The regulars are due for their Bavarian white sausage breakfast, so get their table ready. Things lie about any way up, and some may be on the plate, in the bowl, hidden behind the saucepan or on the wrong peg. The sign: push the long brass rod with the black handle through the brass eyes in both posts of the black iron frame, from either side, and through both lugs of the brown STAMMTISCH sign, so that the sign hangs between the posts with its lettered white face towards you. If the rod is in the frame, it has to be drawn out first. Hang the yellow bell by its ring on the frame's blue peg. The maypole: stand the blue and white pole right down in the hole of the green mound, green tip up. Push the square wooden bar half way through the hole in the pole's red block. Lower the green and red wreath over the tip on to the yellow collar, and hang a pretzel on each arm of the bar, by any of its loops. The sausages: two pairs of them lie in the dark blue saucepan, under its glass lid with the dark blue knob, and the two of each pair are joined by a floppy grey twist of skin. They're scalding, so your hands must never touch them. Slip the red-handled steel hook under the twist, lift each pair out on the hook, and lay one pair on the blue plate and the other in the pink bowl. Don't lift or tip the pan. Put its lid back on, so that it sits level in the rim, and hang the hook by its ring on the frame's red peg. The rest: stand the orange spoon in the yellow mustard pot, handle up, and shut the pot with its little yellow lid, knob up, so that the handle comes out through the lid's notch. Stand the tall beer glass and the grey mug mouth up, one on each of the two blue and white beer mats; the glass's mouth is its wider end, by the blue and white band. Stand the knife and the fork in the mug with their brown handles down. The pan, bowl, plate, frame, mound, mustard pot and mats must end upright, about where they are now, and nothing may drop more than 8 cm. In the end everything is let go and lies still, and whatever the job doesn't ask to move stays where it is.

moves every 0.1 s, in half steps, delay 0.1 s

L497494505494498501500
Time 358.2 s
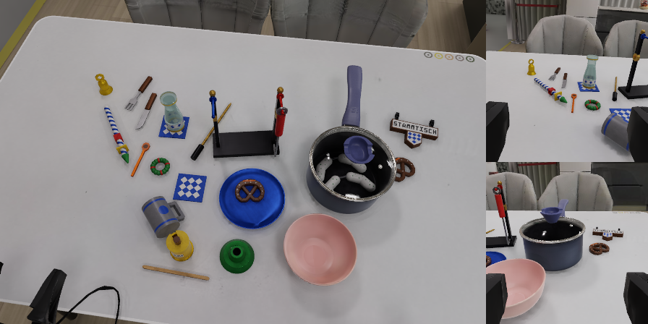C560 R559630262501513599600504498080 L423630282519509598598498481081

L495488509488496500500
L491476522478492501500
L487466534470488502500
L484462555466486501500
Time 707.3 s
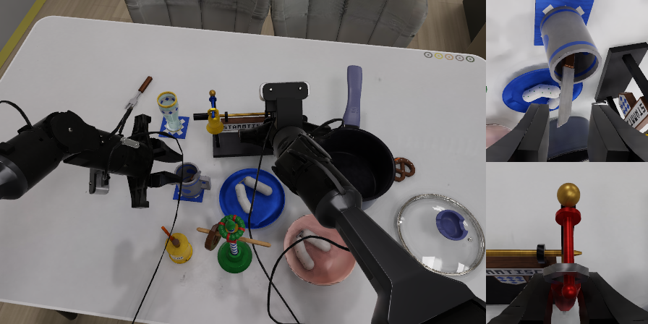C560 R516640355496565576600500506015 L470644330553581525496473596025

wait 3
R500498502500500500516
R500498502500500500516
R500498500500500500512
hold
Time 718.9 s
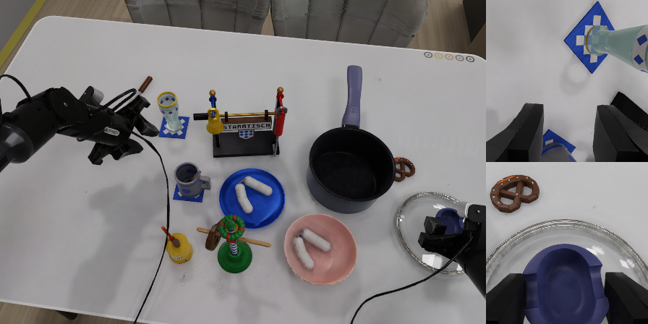C560 R597662312510566575599502485050 L450654354537585537569448551032

R501452508506500499490 L455492565537532531500
R503444508 L455490565537532531500
R500434502506506499490 L460488560535530529506
R494426499510510497490 L465484554530526526506
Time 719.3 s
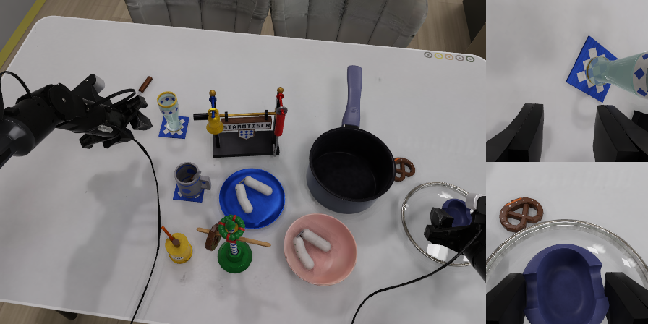C560 R597653313511563577599501485050 L444657361533584542583453529034

R490420499514512496490 L469482551528522524500
R494446499508510497490 L476478540523516519500
R485454506506508499490 L474476542525514517500
R474450514504508499490 L474476546527516518500
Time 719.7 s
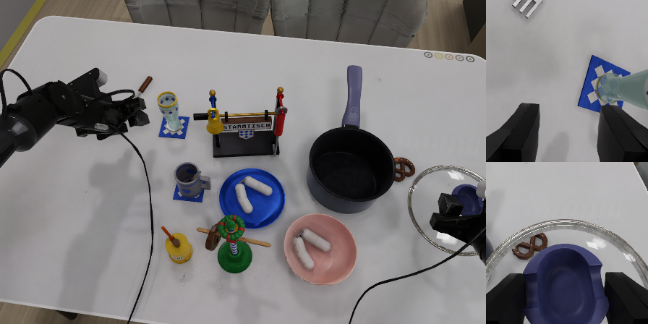C560 R594641314515557581598499482050 L441659366531584545590459514038

R467440521506508497490 L471476551529518520500
R474452518506508497490 L476474544525514517500
R469464525502506498490 L478472544525514517500
R458474532496504499490 L477470548527514518500
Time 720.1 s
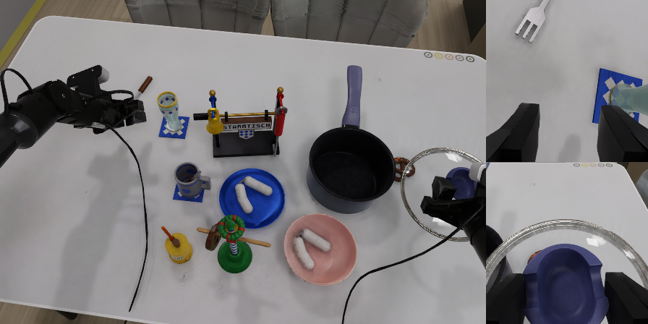C560 R588632318518553583598499480050 L438661370529583548594466502038

R447474538493504497490 L473470552529518520500
R460482530 L476468544525512517500
R458492532495502497490 L476466544525514517500
R453500537493500495490 L477464548527514518500
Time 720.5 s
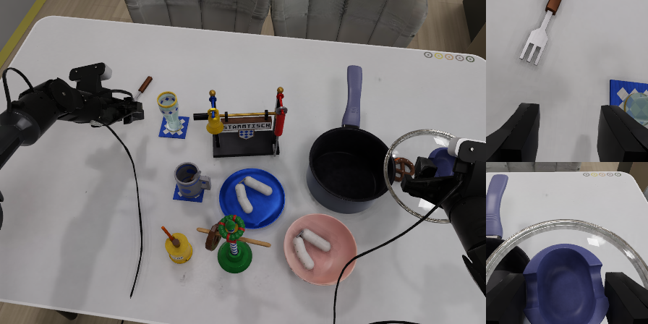C560 R579626324518553583598499480050 L436662374528582550596473491038

R444502545491500495490 L473464552529518520500
R459502534493500493490 L476464546527512516500
R461500534493500495490 L478462544527512516500
R459500536491500495490 L479462548527512516500
